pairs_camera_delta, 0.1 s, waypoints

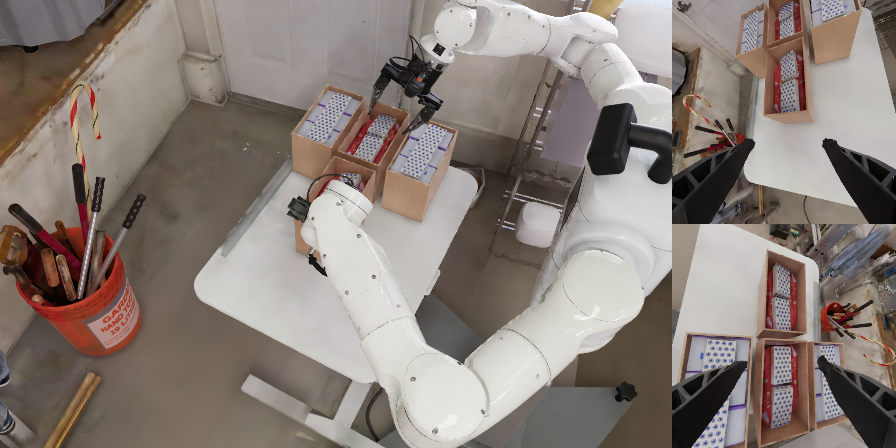R 116 -228 1338, -47 66 59, -84 -54 -6, 83. L -30 11 1170, -11 7 99, 84 54 6, 84. Camera 1211, 0 -57 -82

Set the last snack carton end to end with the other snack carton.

done
